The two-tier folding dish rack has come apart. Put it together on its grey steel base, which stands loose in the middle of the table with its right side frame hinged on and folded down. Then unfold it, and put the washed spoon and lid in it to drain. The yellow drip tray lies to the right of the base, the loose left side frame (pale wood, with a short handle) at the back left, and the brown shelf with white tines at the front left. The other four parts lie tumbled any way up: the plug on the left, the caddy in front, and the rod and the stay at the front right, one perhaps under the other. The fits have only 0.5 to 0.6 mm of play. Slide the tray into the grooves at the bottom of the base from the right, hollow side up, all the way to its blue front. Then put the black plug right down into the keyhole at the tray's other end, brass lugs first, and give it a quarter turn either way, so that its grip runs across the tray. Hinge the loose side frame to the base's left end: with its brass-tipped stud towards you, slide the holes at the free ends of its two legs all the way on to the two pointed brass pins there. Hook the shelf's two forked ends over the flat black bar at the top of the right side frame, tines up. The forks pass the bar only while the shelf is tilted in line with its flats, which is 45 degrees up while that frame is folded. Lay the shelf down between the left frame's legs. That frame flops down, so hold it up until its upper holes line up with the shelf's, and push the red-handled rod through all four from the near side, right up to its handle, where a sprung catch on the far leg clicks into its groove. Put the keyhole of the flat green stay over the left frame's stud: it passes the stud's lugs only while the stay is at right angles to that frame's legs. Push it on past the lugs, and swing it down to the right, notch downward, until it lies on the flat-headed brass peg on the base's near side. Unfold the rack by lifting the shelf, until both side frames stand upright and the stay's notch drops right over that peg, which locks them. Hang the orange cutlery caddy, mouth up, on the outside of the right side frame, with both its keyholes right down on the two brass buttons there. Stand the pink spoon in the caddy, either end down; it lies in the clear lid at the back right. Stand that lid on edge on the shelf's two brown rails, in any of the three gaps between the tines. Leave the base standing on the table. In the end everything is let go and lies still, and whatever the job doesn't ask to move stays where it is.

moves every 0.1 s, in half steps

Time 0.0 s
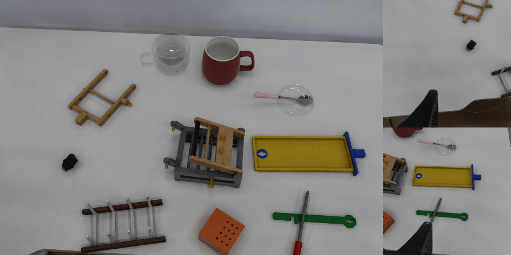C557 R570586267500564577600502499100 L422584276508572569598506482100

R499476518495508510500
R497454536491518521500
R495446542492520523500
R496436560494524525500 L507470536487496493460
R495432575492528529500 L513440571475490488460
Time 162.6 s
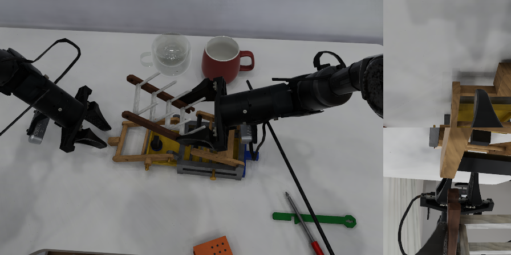C557 R495639346409541504497503400080 L456664348559580493514499599034

L515524507502502500500
L511514509
L509510511
L509510511504502502500
L509512511
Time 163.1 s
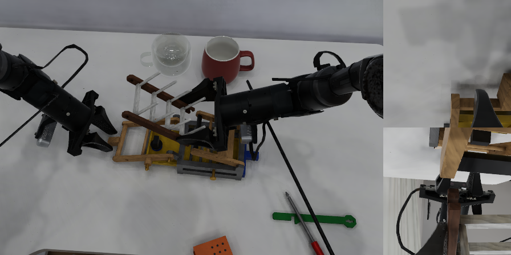C557 R495639346409541504497503400080 L458668348559581493515498599034

L509512509
L509512509
L509510509
L507506510
L503500508
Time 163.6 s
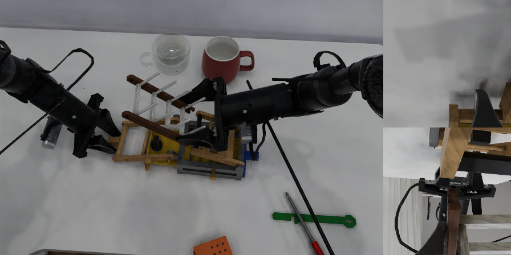C557 R495639346409541504497503400080 L460670348558581492515498599034

L501498508
L501498508
L501498508
L501498508
L498498506
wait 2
L500498502502500500495
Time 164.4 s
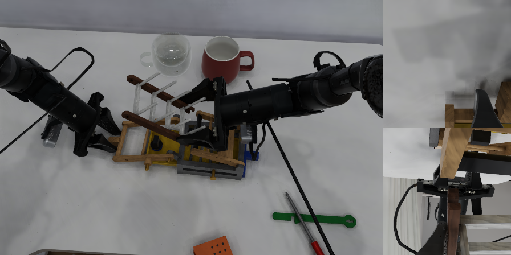C557 R495639346409541504497503400080 L460670349558581493515497599033

L500500502500500500495
L498500500500500500495
L500498500500500500495
L500500498500500500495
L500500498500500500495
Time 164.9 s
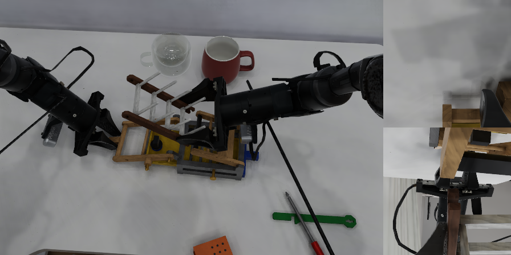C557 R495639346409541504497503400080 L460670350558581494515497599023

L500500498500500500495
L500500498500500500495
L500500498500500500495
L500500498500500500495
L500500498500500500495
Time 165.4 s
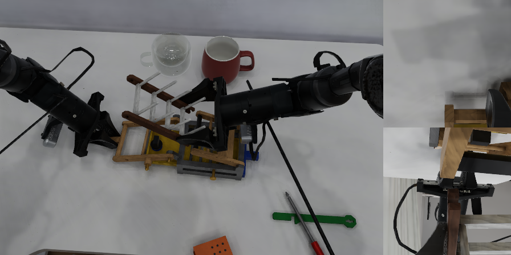C557 R495639346409541504497503400080 L460670349558581493516497599015

L500500500500500500495
L500498502500500500495
L500498502500500500495
L500498502500500500495
L500498502500500500508
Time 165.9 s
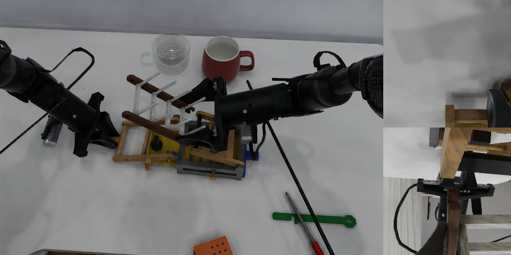C557 R495639346409541504497503400080 L460670349558581493516497599014

hold
hold
hold
L492476501
L484454501
L486434501
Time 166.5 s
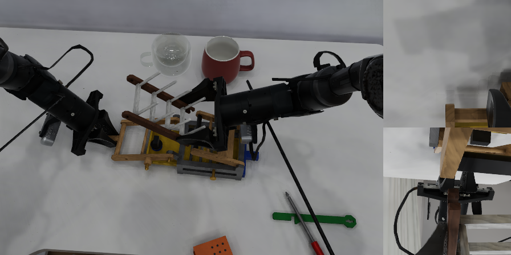C557 R495639346409541504497503400080 L459667349558581493517497599014

L490424501
L500424498
L506424496
L514424495
L516424495
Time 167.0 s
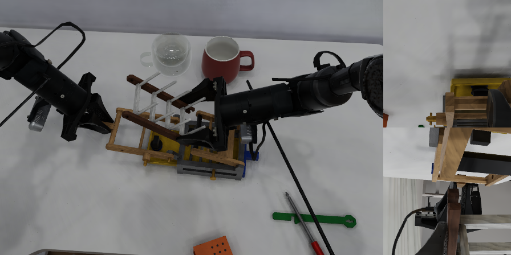C557 R495639346409541504497503400080 L459653349558581493516496599014

L514446497
L510468497
L506484498
L504488498
L504488500
L504490500
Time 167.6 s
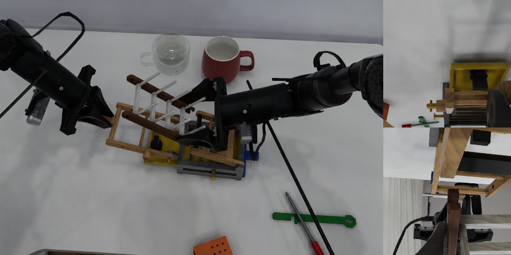C557 R495639346409541504497503400080 L460649349558581493516497599014

L504490500
L504492500
L502496500
hold
hold
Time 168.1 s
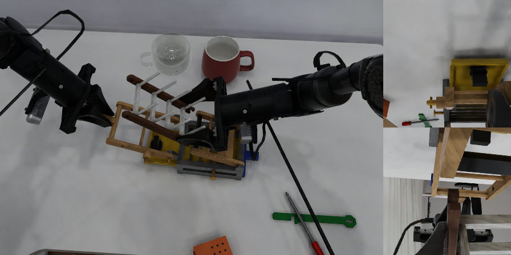C557 R495639346409541504497503400080 L460648349558581493516497599014

hold
R500504500500502500490
R500508500500506498490
R504508502
R508510499
R508510499
R508510499
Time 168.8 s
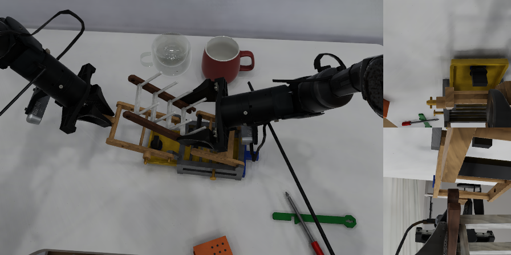C557 R496639346409542506495504400080 L460648349558581493516497599014

R510512499
R508512497
R504508494
R499504490
R497504490
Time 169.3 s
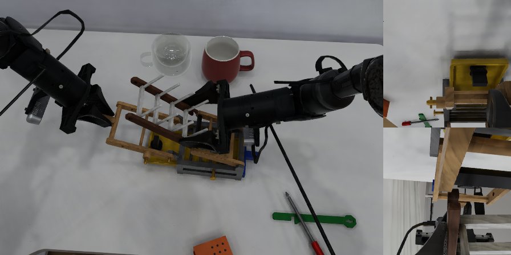C557 R497640345409542506495503400080 L460648349558581493516497599014

R497502490
R502502496496504500490
R504502500494508500490
R506504500492510501490
R506504500490510501490
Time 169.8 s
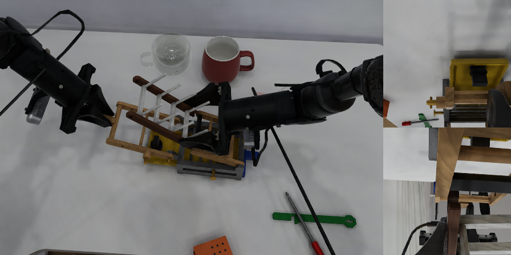C557 R497641346409541508491501400080 L460648349558581493516497599014

R506506500490508499490
R506508498490508499490
R508506499490506499490
R508506499492506499490
R506508500494504498490
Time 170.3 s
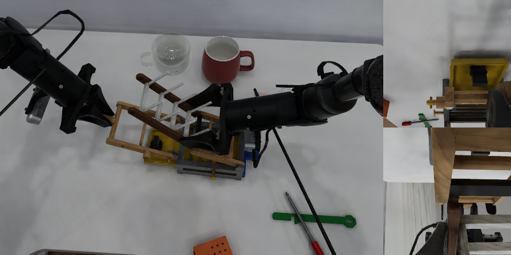C557 R498641346409541510488498401080 L460648349558581493516497599014

R504508500
R502510498498500498490
R498512498
R498510498
R498508498
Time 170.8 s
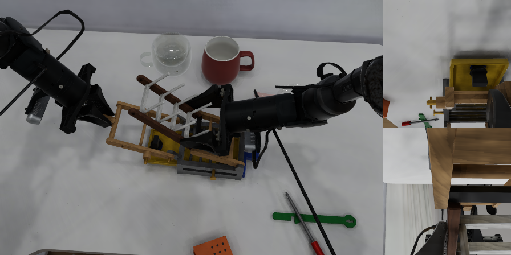C557 R498642346409541510488497401080 L460648349558581493516497599014

R502504498
R506502500
R508504499
R508504499
R506504498
R506502498
R506502498
R506502498
R504502500
hold
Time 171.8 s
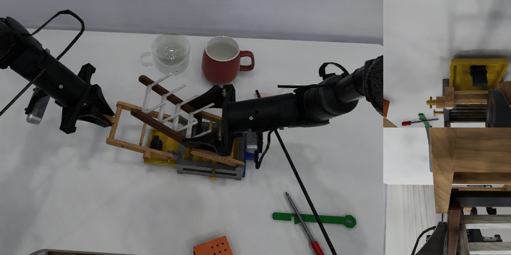C557 R499642346410541510488497401080 L460648349558581493516497599014

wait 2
R502504498
R506508498
R506510500
R504510500
R506510500
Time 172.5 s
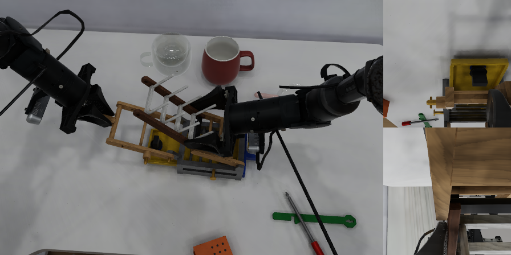C557 R500643346410542510487496401080 L460648349558581493516497599014

R506508498
R502506498
R502506498
R504506498
R502506498
R502506498
R502506498
R502506498
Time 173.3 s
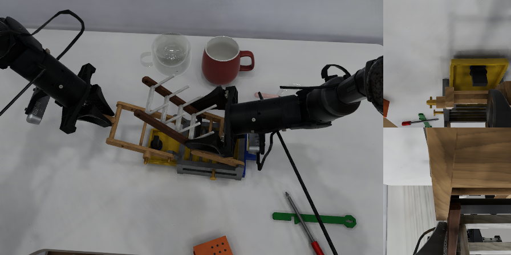C557 R500643346409541510488496401080 L460648349558581493516497599014

R502506498
R502506498
R502504500
R502504500
R502504500
R502504500
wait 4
R496502500497500484490 L502496502
R490504499496500472490 L502494502
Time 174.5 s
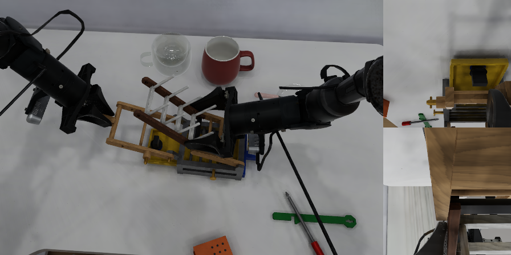C557 R500644346411544510487496401080 L460648349558581493516497599014

R490504501496502474490 L502494502
R492502501496502468490 L502492502
R490502501495502464490 L504490502
R490504501495502458490 L504490502
R490506501495500456490 L504490502
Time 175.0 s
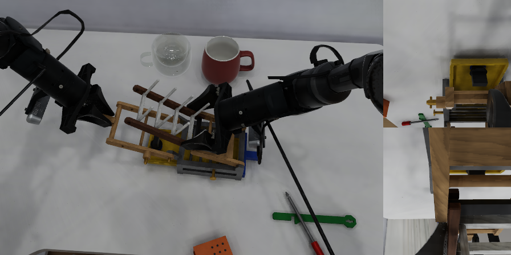C557 R499645346423563508486496401080 L460648349558581493516497599014

R492506503495502456490 L504490502
R492506503495502454490 L504490502
R494506502495504456490 L504492502
R494504502497504458490 L502494502
R494502500498504472490 L502496504
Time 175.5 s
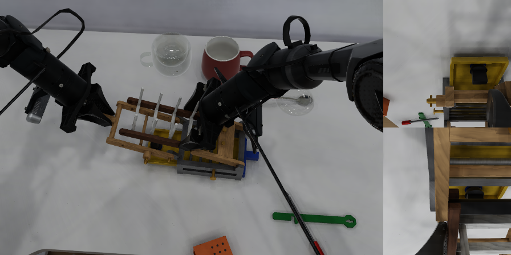C557 R497647346445583505486496401080 L461647349558581493516497599014

R494498500499502486490 L502496502
R496496500
R496496500
R496496500
R496496500
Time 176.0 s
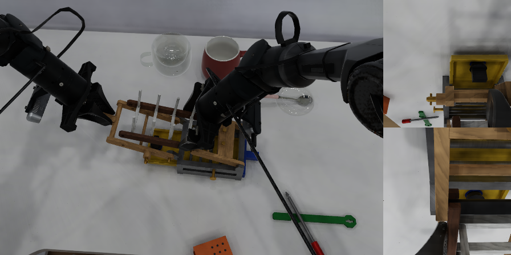C557 R497647346448585504486496401080 L461647349558581493516497599014

R496496500
R496496500
R496496500
R496496500
R496496500
R496496500
R496496498
R496496500
R496498500
R498496500
hold
R498500498500500496490
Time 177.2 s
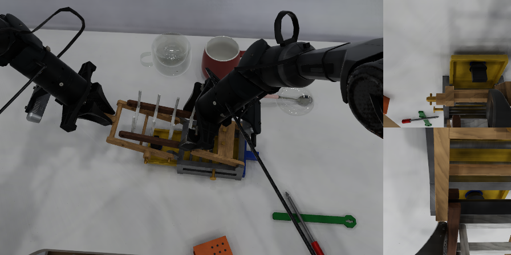C557 R497647346449586504486496401080 L461646349558581493516497599014

R498502496497500492490
R500504498497500488490
R500504498497500488490
R500504500499500490490
R500502500497500492490
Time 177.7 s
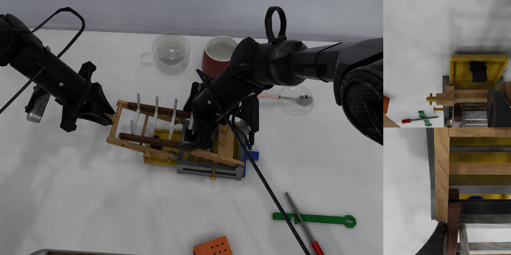C557 R497648346455589504485497401080 L461646349558581493516497599014

R500500502500502494490
R498500504
R498500504500502496490
hold
R498500502500504498490
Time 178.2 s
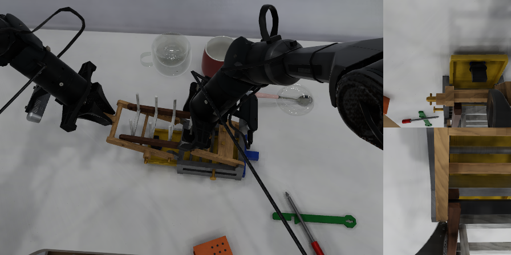C557 R497648346458591504484497401080 L461646349558581493516497599014

R498502502
R498502500498502496490
R500502496496500494490
hold
hold
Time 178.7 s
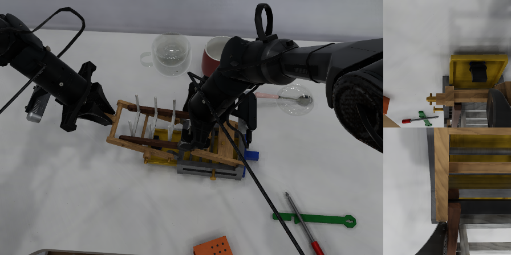C557 R496648346461592504484497401080 L461646349558581493516497599014

hold
hold
hold
R500502500500500498490
R500502500500500494490
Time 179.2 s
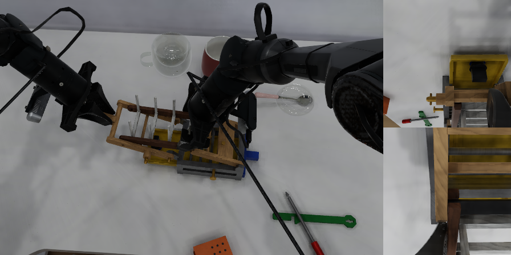C557 R496648346461592503484497401080 L461646349558581493516497599014

R500502500500500494521
R500502500500502496521
R500500500500502498517
hold
hold
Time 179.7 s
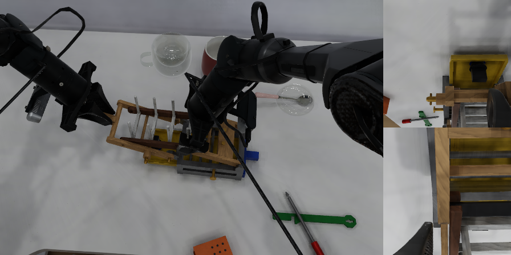C557 R497649347463593504482497402099 L461646349558581493516497599014

hold
hold
R514472499
R528442500
R541426491502494500500
R551424484504488498500
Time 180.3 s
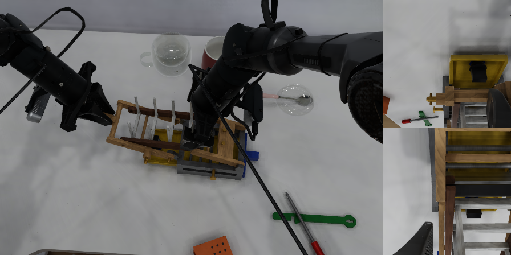C557 R499641346463593504485498401099 L461646349558581493516497599014

R558448472508474493460
R559472462511462491460
R557492456511454489460
R555500454513452489469
R553502456515452489482
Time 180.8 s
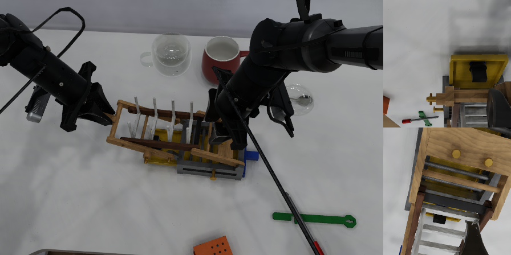C557 R509636336468595499512503401037 L461646349558581493516497599014

R553502458515452489494
R553502462517452489500
R553502462517452489500
R553504462517452489500
R553506462515452489500
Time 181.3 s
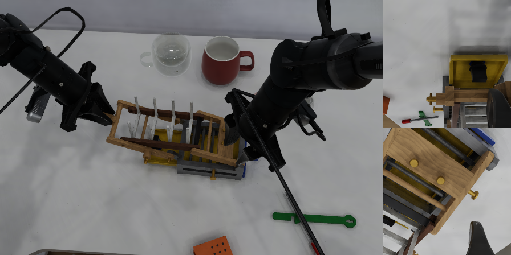C557 R519638325476597498546509412034 L461646349558581493516497599014

R553508462515452489500
R553510462517452491500
R553512462517452491500
R553514462517452491500
R551516462517452489500
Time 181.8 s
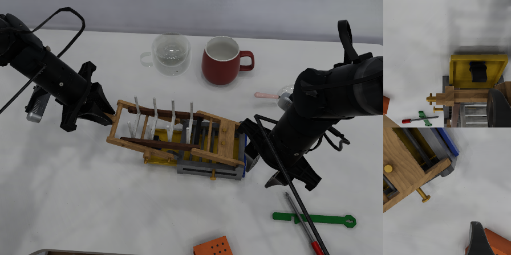C557 R528641315483599499574512433034 L461646349558581493516497599014

R551516462517450489500
R551518462517450489500
R551520462517450489500
R551522462515452491500
R551524462515454491500
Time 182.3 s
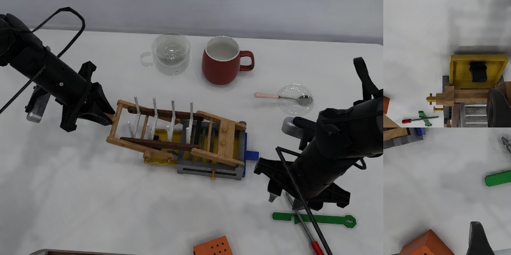C557 R539646304490599503593511465034 L461646349558581493516497599014

R551526462515454487500
R551528460517454485500
R549528460517454485500
R549528460517452485500
R532518476511466489500
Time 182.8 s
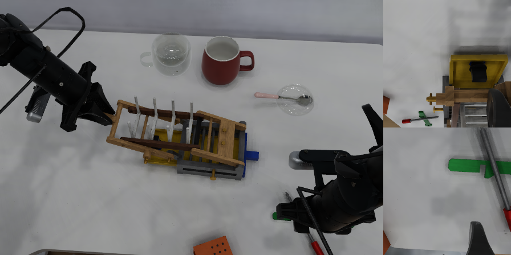C557 R549652295497599510600504496034 L461646349558581493516497599014

R528518474509468491500
R530518474509470491500
R532520472509470491500
R532518474506476494500
R527514480506482498500
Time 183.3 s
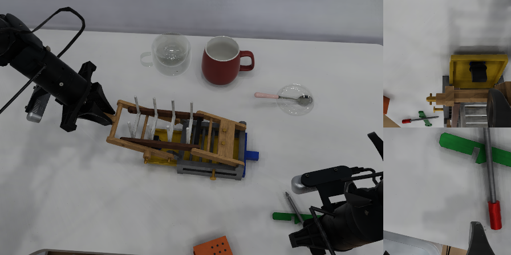C557 R554655290498599515598499517034 L461646349558581493516497599014

R521512482504484500500
R517510485504488500500
R517510485502490500500
R517508485502490500500
R517508485502488500500
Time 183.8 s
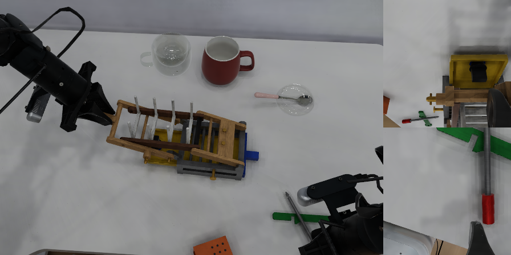C557 R557657288496598517597499526034 L461646349558581493516497599014

R513506485502490500500
R509504489502494500500
R507502491
R506502494
R506502494
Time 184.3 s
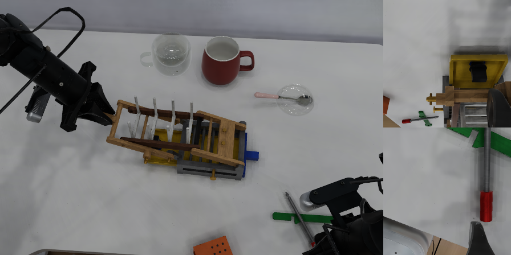C557 R558658287496598518596499529034 L461646349558581493516497599014

R506502494
R506500494
R504500494
R502500496
hold
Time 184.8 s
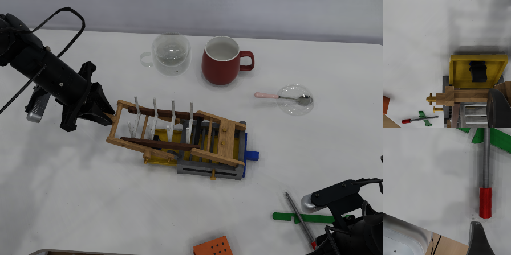C557 R558658286496598518596499529034 L461646349558581493516497599014

hold
hold
R500520500488498495500
R498536502479496491500
R498532504481498491500
R498530504483500493500
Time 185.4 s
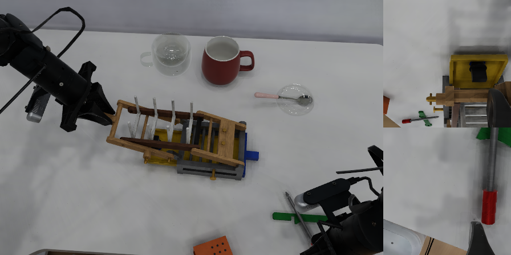C557 R559662287499599510595498531034 L461646349558581493516497599014

R498528500488500495500
R498528500488498497500
R496522500492498497500
R496518502
R496516502
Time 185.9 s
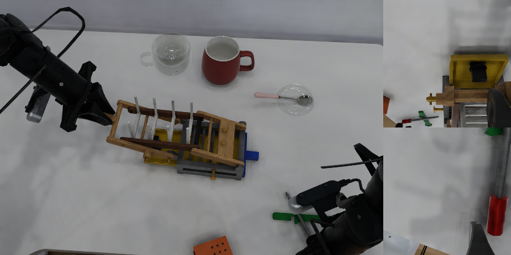C557 R559667287501600505595498533034 L461646349558581493516497599014

R496518504
R494518506
R495516508
R495510510
R495504510
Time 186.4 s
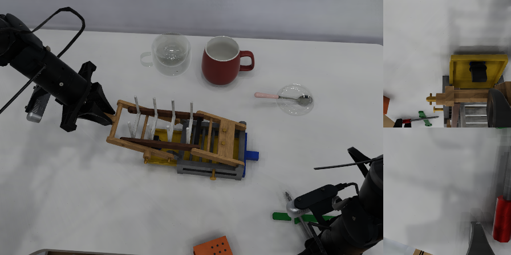C557 R559670286502600503594498533034 L461646349558581493516497599014

R495502510
R495502510
R495502508
R495500508
R496500506
R496500504
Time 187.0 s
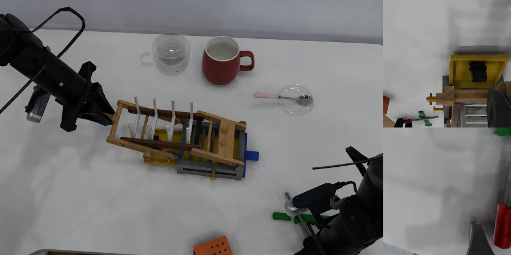C557 R558670287501600503594498533034 L461646349558581493516497599014

hold
hold
hold
R500500500500500500466
R502500500500500500466
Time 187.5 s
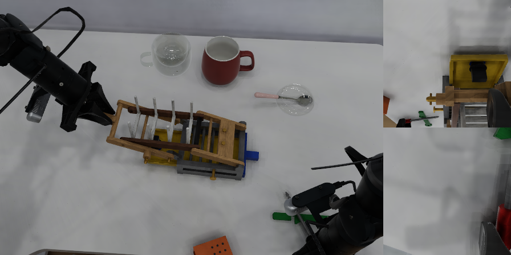C557 R558670287501600504594497533015 L461646349558581493516497599014

R500500500500500500481
R500500500500500500489
R500500500500500500489
R500500500500500500489
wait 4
R496464498
R492428497498502498490
R464420497496506502490
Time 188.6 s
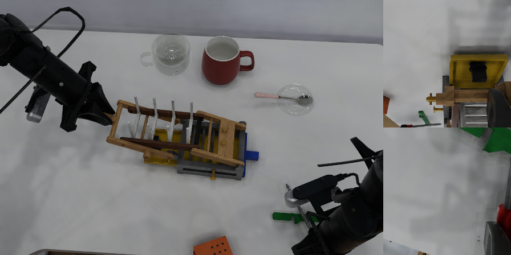C557 R557664289502600506595497531012 L461646349558581493516497599014

R439430492494508506490
R423448493495510510490
R418456500495510512490
R418460504497512514490
R418462506497512516490
